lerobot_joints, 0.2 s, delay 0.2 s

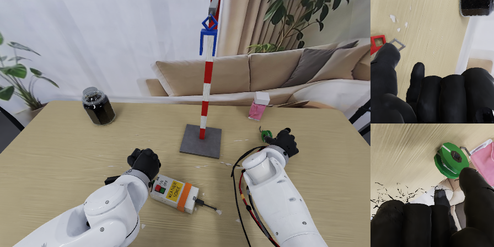R joints -72 -85 84 -57 -33 36 -39, 587 -369 64, 91 8 -40, -9 100 -2, 32, tips 7 -127 205, 17 -160 195, -4 -128 129, 4 -129 100, 23 -132 101. L joints 76 -53 -38 -115 114 -9 -52, 423 146 114, 18 49 -86, 93 -36 -1, 31, tips -17 140 196, -5 173 188, -21 139 96, -6 135 87, 10 128 81. Camera 161 -12 621, 68 1 -74, 0 -100 -1
{"right_j1.pos": -71.7, "right_j2.pos": -84.6, "right_j3.pos": 84.2, "right_j4.pos": -56.8, "right_j5.pos": -32.7, "right_j6.pos": 35.6, "right_j7.pos": -39.4, "right_grip.pos": 33, "right_thumb_x.pos": 7.1, "right_thumb_y.pos": -126.6, "right_thumb_z.pos": 204.7, "right_index_x.pos": 17.2, "right_index_y.pos": -160.4, "right_index_z.pos": 194.9, "right_middle_x.pos": -4.1, "right_middle_y.pos": -128.2, "right_middle_z.pos": 128.6, "right_ring_x.pos": 4.4, "right_ring_y.pos": -128.6, "right_ring_z.pos": 100.2, "right_little_x.pos": 23.4, "right_little_y.pos": -131.8, "right_little_z.pos": 101.2, "left_j1.pos": 76.3, "left_j2.pos": -53.2, "left_j3.pos": -37.9, "left_j4.pos": -114.6, "left_j5.pos": 113.6, "left_j6.pos": -8.6, "left_j7.pos": -51.6, "left_grip.pos": 33, "left_thumb_x.pos": -17.3, "left_thumb_y.pos": 139.9, "left_thumb_z.pos": 195.8, "left_index_x.pos": -4.9, "left_index_y.pos": 173.2, "left_index_z.pos": 188.4, "left_middle_x.pos": -20.7, "left_middle_y.pos": 138.6, "left_middle_z.pos": 96.1, "left_ring_x.pos": -5.9, "left_ring_y.pos": 135.0, "left_ring_z.pos": 86.9, "left_little_x.pos": 10.5, "left_little_y.pos": 127.7, "left_little_z.pos": 80.7}

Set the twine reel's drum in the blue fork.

{"right_j1.pos": -67.1, "right_j2.pos": -85.7, "right_j3.pos": 85.3, "right_j4.pos": -47.4, "right_j5.pos": -31.8, "right_j6.pos": 31.1, "right_j7.pos": -41.4, "right_grip.pos": 32, "right_thumb_x.pos": 7.1, "right_thumb_y.pos": -126.4, "right_thumb_z.pos": 204.8, "right_index_x.pos": 17.2, "right_index_y.pos": -160.5, "right_index_z.pos": 195.0, "right_middle_x.pos": -4.1, "right_middle_y.pos": -128.2, "right_middle_z.pos": 128.6, "right_ring_x.pos": 4.4, "right_ring_y.pos": -128.6, "right_ring_z.pos": 100.2, "right_little_x.pos": 23.4, "right_little_y.pos": -131.8, "right_little_z.pos": 101.2, "left_j1.pos": 76.3, "left_j2.pos": -53.2, "left_j3.pos": -37.9, "left_j4.pos": -114.6, "left_j5.pos": 113.6, "left_j6.pos": -8.6, "left_j7.pos": -51.6, "left_grip.pos": 37, "left_thumb_x.pos": -16.9, "left_thumb_y.pos": 140.0, "left_thumb_z.pos": 195.7, "left_index_x.pos": -4.6, "left_index_y.pos": 172.7, "left_index_z.pos": 188.1, "left_middle_x.pos": -20.7, "left_middle_y.pos": 138.6, "left_middle_z.pos": 96.1, "left_ring_x.pos": -5.9, "left_ring_y.pos": 135.0, "left_ring_z.pos": 86.8, "left_little_x.pos": 10.4, "left_little_y.pos": 127.8, "left_little_z.pos": 80.7}
